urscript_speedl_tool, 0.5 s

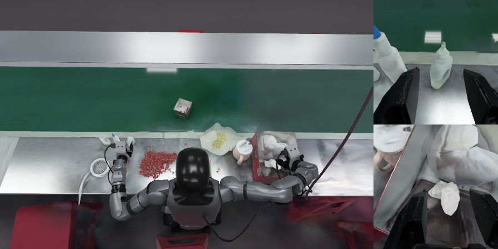R 461 992 353, -21 79 57, 94 1 34, 45. L -302 1075 459, -1 41 91, 100 1 1, 45. Camera 1167, 1 88 47, 100 -1 0

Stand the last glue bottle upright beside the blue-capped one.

speedl(in_tool([0.000, 0.000, 0.000, 0.00, 0.00, 0.00]), a=5) # right
rq_move(111) # right
speedl(in_tool([0.002, -0.003, -0.008, 0.00, 0.00, 0.01]), a=5) # left
rq_move(108) # left
